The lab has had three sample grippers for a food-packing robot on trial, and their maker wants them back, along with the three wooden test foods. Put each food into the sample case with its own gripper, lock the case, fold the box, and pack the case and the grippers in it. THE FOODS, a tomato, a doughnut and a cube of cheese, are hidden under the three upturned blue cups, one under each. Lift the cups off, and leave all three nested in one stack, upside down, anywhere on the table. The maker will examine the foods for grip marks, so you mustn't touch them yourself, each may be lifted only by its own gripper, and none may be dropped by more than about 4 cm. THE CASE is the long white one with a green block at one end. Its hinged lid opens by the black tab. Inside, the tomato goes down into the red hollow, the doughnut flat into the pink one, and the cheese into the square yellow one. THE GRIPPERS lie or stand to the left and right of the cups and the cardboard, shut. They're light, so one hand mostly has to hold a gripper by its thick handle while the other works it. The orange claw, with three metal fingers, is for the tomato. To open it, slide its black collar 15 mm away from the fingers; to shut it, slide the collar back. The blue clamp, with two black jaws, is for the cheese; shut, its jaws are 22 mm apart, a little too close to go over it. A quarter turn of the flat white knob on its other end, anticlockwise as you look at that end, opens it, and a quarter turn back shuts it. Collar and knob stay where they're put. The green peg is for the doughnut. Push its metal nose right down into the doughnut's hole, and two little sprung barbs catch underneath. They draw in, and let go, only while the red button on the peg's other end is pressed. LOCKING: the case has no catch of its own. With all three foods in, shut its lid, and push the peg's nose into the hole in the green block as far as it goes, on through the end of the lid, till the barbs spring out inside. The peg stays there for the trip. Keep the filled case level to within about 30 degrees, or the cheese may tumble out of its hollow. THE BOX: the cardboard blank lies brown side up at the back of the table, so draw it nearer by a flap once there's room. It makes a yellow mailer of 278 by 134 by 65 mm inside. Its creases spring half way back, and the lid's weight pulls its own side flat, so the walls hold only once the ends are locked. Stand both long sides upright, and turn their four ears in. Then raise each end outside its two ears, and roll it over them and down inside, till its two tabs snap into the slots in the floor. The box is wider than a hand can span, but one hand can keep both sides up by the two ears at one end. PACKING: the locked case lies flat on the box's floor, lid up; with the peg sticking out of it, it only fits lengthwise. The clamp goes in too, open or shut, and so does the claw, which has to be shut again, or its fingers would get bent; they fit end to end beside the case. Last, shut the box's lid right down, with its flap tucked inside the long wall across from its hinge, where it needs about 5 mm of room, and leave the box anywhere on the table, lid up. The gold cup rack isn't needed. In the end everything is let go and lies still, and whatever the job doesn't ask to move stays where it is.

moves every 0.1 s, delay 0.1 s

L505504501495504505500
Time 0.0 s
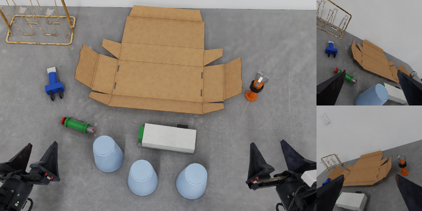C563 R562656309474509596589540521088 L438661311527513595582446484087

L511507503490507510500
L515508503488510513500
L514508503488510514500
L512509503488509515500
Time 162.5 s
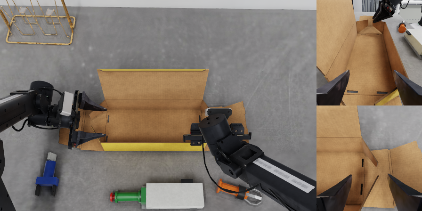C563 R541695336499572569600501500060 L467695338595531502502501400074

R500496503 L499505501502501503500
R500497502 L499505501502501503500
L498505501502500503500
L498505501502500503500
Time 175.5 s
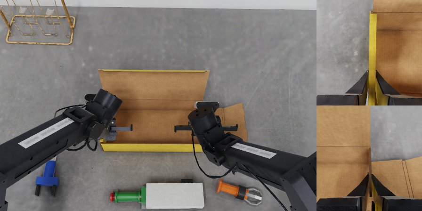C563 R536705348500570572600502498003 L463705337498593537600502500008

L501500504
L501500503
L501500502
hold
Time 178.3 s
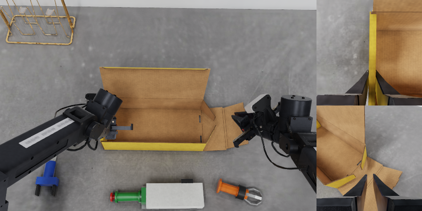C563 R556686340449565556577505564010 L464705338499592539600502499008

R512496493503476503500
R513497493503476503500
R515498493503477503490
R515499492503477504490
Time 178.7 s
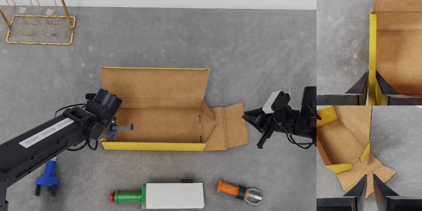C563 R563685340435563542557505582006 L464705338499592539600502499008

R514500492503478504500
R512500492503481504500
R509499493502484504500
R503497495501490504500
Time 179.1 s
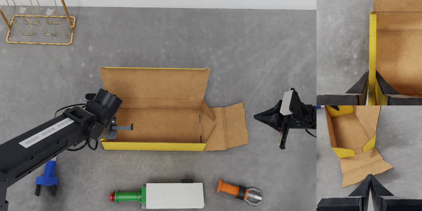C563 R570687340426562527537503593000 L464705338499592539600502499008

R502497495501492504500
R503496497501493504500
R504498497500493504500
R504497496500494504500
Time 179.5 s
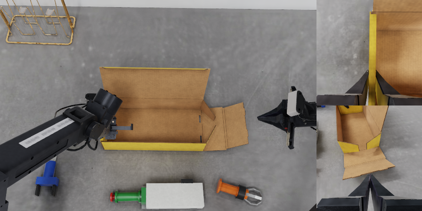C563 R572687339423560520526502597000 L464705338499592539600502499008

R504498496500494503500
R505498496500494503500
R502499496499496502500
R499498496498498502500
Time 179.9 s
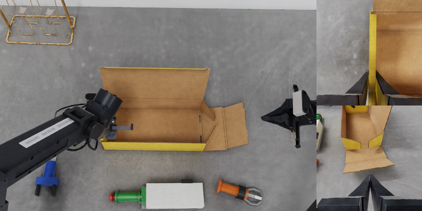C563 R575688339421559515519500598000 L464705338499592539600502499008

R498497497
R498497497
R498498497
R498498497
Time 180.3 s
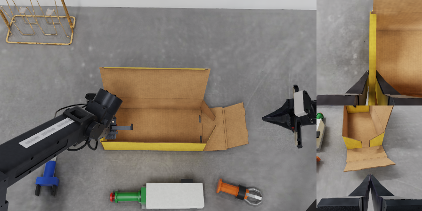C563 R575688339421559514518500598000 L464705338499592539600502499008

R498498498
R498498499
hold
hold
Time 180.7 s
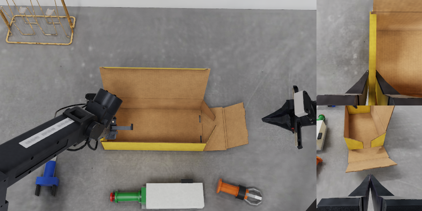C563 R575687338420559513518502598000 L464705338499592539600502499008

hold
hold
hold
R501515500
R502530501
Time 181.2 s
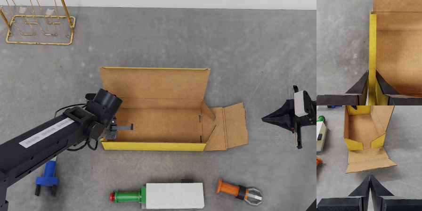C563 R575688338419558513518503598000 L464705338499592539600502499008

R502532502501501500500
R502532503
R502535504
R502528503
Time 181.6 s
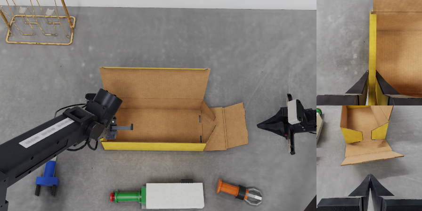C563 R574699338419557513518503598000 L464705338499592539600502499008

R499523503
R496522503
R483519502500502499500
R471510502
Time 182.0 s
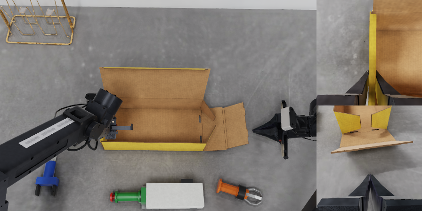C563 R574707338419557514519502598000 L464705338499592539600502499008

R465497505498506499500
R467491506496510499500
R470488506493515499500
R472486506492518499500
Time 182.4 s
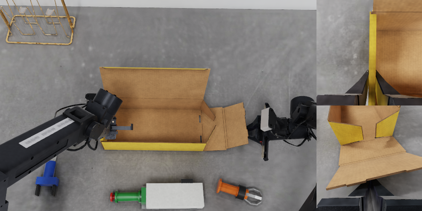C563 R560708337421559516525507597000 L464705338499592539600502499008

R476486507491520498500
R479486508490521497500
R482487508490522497500
R483487507490522498500
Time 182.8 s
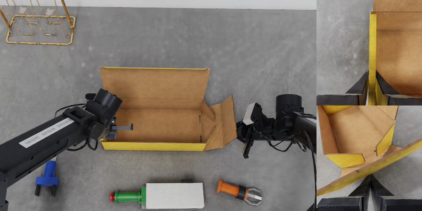C563 R551704337427563525546518587000 L464705338499592539600502499008

R484488507490522498500
R484487507491522499500
R484487507491521499500
R486489507491521499500
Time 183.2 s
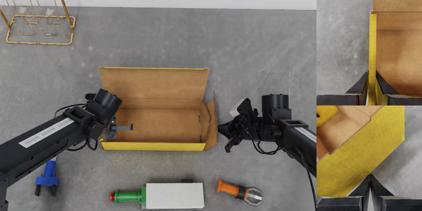C563 R544700337437570533567528569000 L463705338498592538600502499008

R487490507492521499500
R487490508493521499500
R491487508494519499500
R495485508495517499500
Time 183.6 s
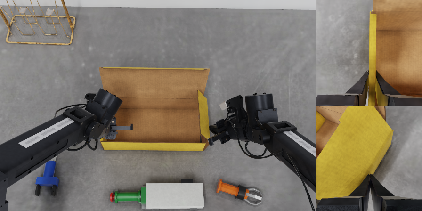C563 R540699336447577536581534547000 L463705338498592538600502499008

R498483508496516500500
R499484507496515499500
R499484507496515499500
R498484506496515499500
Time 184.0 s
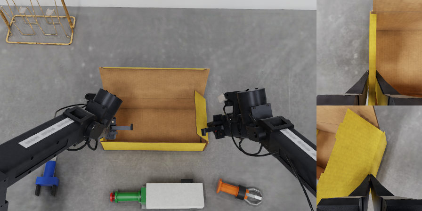C563 R539695337455581538589536529000 L463705338498592538600502499008

R493485506496515496500
R488486506495516493500
R487487506495517491500
R488489505495518490500
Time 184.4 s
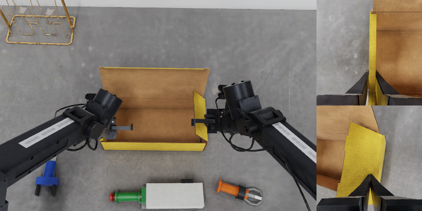C563 R535690337466587537594532511000 L463705338498592538600502499008

R494494505498513489516
R499499505500507488516
R503502505502504487529
R502501505503502487518
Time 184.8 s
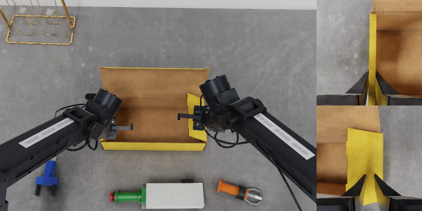C563 R532689336483592535598519498018 L463705338498592538600502499008

R504504506503502492524
R505506507503502496516
R507508507503502499523
R507509507504501499516
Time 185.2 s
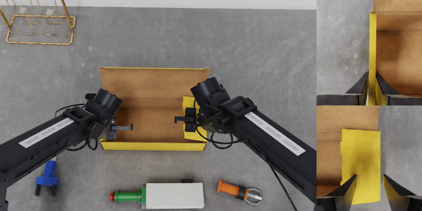C563 R533692336491594534599511498047 L463705338498592538600502499008

R503513507504501499500
R498516508504501499496
R498512508504501499495
R499510508504501500483
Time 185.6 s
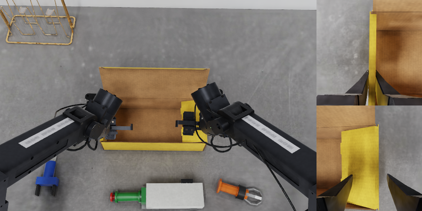C563 R534698336491594534599510498057 L463705338498592538600502499008

R501509508504501500486
R501509508504501499492
R503506507504501496482
R505505507504501493483
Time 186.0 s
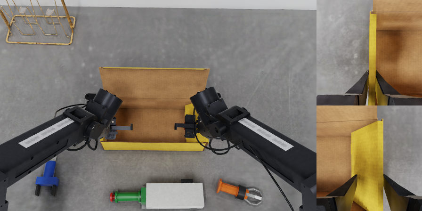C563 R533702336491593534599511498039 L463705338498592538600502499008

R507505507504502490489
R503503507503501493500
R505501506503501496486
R506499506503501498487
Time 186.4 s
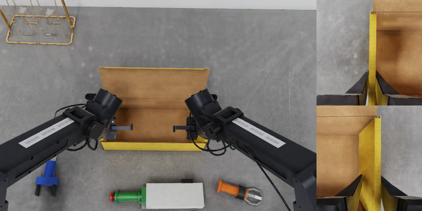C563 R534704336498594535600503498024 L463705338498592538600502499008

R505499506503501499479
R504498506504501499485
R502498506504501500490
R501498506504501500492
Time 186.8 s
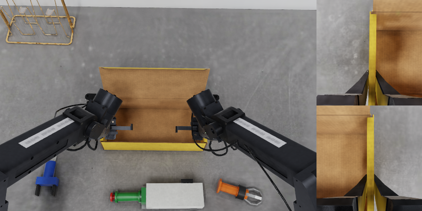C563 R536705336500594535600501498008 L463705338498592538600502499008

R501498506503501500492
R501498506503501500492
R500498506503501500492
R500498506503501500492
R500498506503501500492
R500498506
R500498506
R500498505
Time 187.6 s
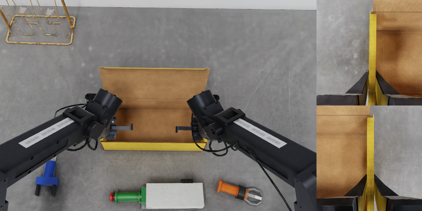C563 R536705336500594535600501498008 L463705338498592538600502499008

R500498504
R500498504
R500498504
R500498504
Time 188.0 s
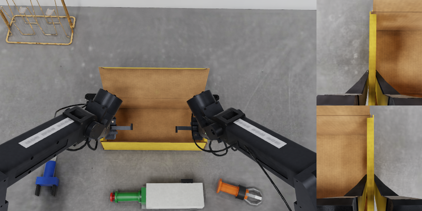C563 R536705337500593536600501498008 L463705338498592538600502500008

R500498503
R500498503
R500498502
R500498502
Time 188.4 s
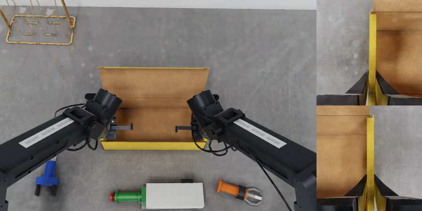C563 R536705337500593537600501498008 L463705338498592539600502500008

R500499502
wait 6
L500500499500500500514
L500500499500500500514
L500500500500499499511
R498502494497499501492 L498498504502497500500
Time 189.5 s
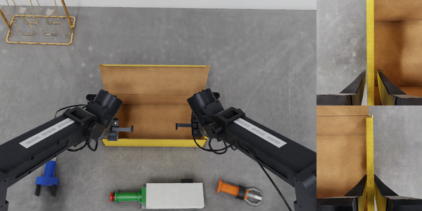C563 R537704339501592539600501496009 L464705337499593537600502497020

R499502494497499501492 L498498503502497500500
R499502494497499501492 L498499503502498500500
R499502495 L499499503
R499502496 L499485497
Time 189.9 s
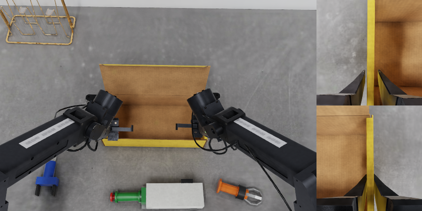C563 R537704338501592538600501496008 L464705337499593537600502498021

R499501497 L498471491
R500501498 L499462487
R501501498 L499473492
L501475505505499501494
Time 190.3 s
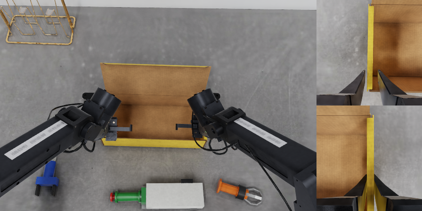C563 R536704338500593537600502496008 L464697334500592538600501498021

L503472516510499501494
L505469520512499500500
L506473526514500500493
L507476533517500500493
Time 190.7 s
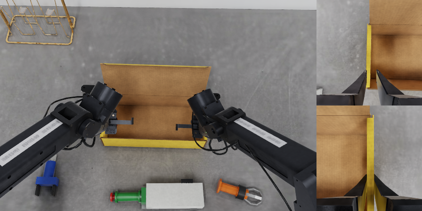C563 R536704338500593537600502496008 L465687337499588547600502499014

L508478534517500500500
L508478535517500500500
L509477537517500500500
L508478535516500500500
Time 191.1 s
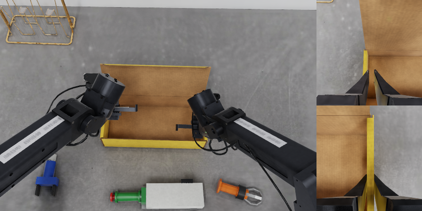C563 R537704338500593537600502496008 L468681348500579562600502499008

L505485538512500500492
L502493541507500501492
L500497532504500501500
L501503530
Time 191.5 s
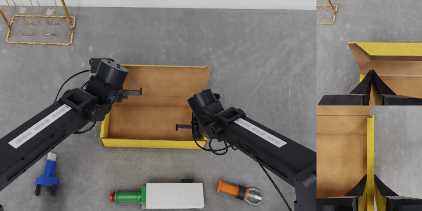C563 R536704338500593537600502496008 L470678359500572570600502498000

L502508534
L501506528
R499499500500499500514 L500501514
R499499501500499500514 L501495506
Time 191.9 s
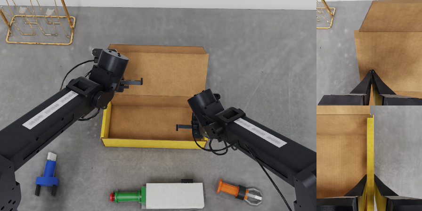C563 R537704338501593537600501496008 L470682369499571570600503498000

R500500501501500500512 L501495505
L501496505
L501496505
L501497504
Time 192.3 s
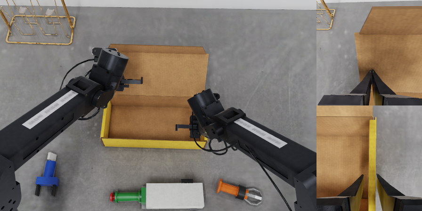C563 R536704338499593537600502497021 L470681370500571571600503498000

L500499502
R501487494 L490498490500500500514
R501473488 L480496479499500500506
R500464485 L473494472498499500500
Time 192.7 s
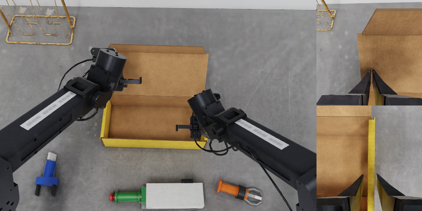C563 R536701337500593538600502497021 L468680368500570571600502498005

R503473483498496498500 L475501469494500500504
R506483480496491497500 L477509466489500500508
R507488479495488497500 L478514464487500501505
R503493485496491498500 L485510476491500501500
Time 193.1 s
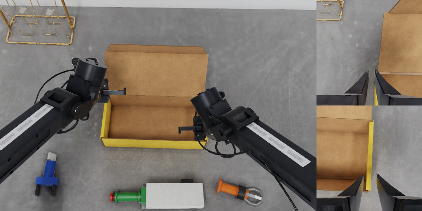C563 R537691331499593537600500503021 L459680358500575566600502498010

R503499487496491498507 L486510476490500500511
R504503487496489498507 L483512471488500500511
R504503485496487498505 L478515464486500500506
R503502490497491499500 L486511475490500501500
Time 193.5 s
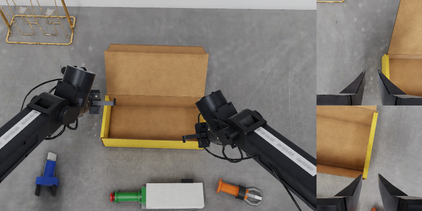C563 R539690327497594533599497515027 L453683349500583556600501499020

R502502490497490499505 L487510475490500501511
R503503488496488498500 L483511470488500500511
R504503485495486498500 L478514463486500500506
R503502489496490499500 L486510474490501501500
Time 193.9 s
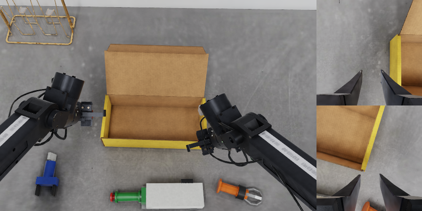C563 R540691323496595529596496528031 L447687339499589545600501499030

R503502489497490499500 L487510474490501501511
R503503487497489498500 L483511470488501500511
R504503485496487498500 L478513463485500500506
R502502490496491499500 L486509474490500500500
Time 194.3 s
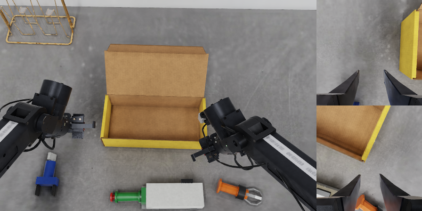C563 R542692319495596526592494540032 L441691330499594533600501499040

R502502489496490499507 L487509473490501500506
R504503487496488499507 L484511469488501500506
R505503485496486498505 L479513462485500501500
R502502489497490499500 L487509473490500500500
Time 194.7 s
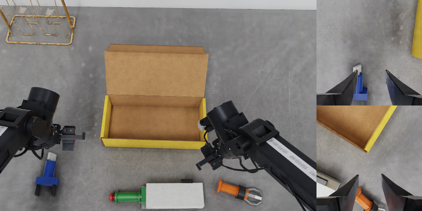C563 R544692316495597522586493551038 L435694321499598520600501499046

R502502489496490499500 L487508473490501500500
R503503487496489499500 L484510469488501500500
R504503484495487499500 L479512462485500500500
R502502489496491500500 L487508472489501500500
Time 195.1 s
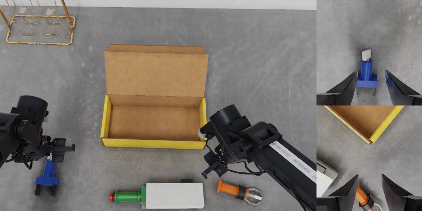C563 R545693312495598518578493562038 L428698312498600508600502500046

R503502486496488499507 L496503485494501500500
R505504482495483498507 L501500493
R507504477493479497506 L501500494
R506504477493479497500 L501500494
